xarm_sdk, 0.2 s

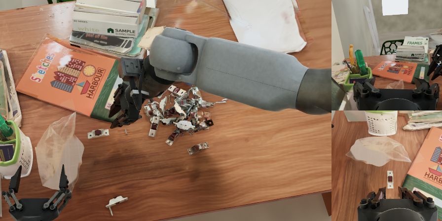R 533 71 65, -1 50 -87, 100 2 -1, 31. L 416 226 146, 95 -12 -27, -14 -99 -4, 89. Camera 117 11 1006, 41 -7 -91, -17 -98 0
right.set_servo_cartesian([533.5, 71.1, 64.6, -179.6, -29.7, 90.9])
right.set_gripper_position(291)
left.set_servo_cartesian([415.8, 226.2, 145.7, -171.5, -74.0, -16.1])
left.set_gripper_position(850)

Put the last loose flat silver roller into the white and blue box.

right.set_servo_cartesian([533.3, 76.3, 62.7, -179.9, -29.6, 91.1])
right.set_gripper_position(288)
